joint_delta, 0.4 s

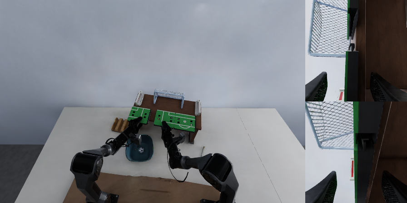R joints 51 108 -43 39 -66 71, 390 -12 223, 96 27 -1, -1 -1 -100, 53. L joints 2 97 -34 34 -63 72, 410 134 223, 81 -58 0, 0 0 -100, 54. Camera -93 33 987, 66 4 -75, 7 -100 1

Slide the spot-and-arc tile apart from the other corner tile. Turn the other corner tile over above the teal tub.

R435414641408491566501 L386496508430514537501
